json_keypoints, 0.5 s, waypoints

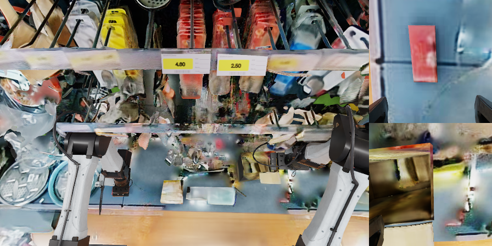R 361 -403 211, 26 -4 -97, -1 -100 3, 98. L 280 307 100, 1 22 -97, 100 6 3, 76. Camera 48 -5 1131, 48 3 -88, 2 -100 -2
{"right": {"points": [330.0, -399.0, 327.0, 361.3, -344.6, 209.1, 359.9, -462.1, 213.1]}, "left": {"points": [278.6, 280.6, 217.1, 328.3, 310.4, 101.5, 232.0, 304.3, 98.8]}}

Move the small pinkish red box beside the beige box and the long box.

{"right": {"points": [331.1, -399.5, 321.0, 361.8, -342.1, 204.1, 360.6, -460.3, 205.5]}, "left": {"points": [277.4, 285.1, 205.9, 322.2, 320.7, 90.0, 226.5, 310.8, 89.9]}}
